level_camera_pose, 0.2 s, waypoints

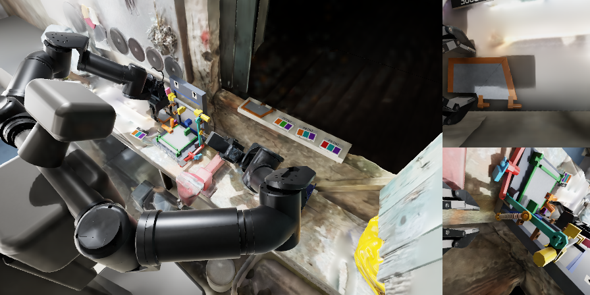R 4 740 628, -36 51 78, 55 -56 62, 29. L -289 814 870, 1 100 3, 64 -3 76, 70. Camera 824, 0 77 64, 100 0 0
R501685407464551578555444562029 L428703468501600503564497576070

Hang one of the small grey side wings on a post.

R501685407465552578554444562030 L428704467502600503565497576041
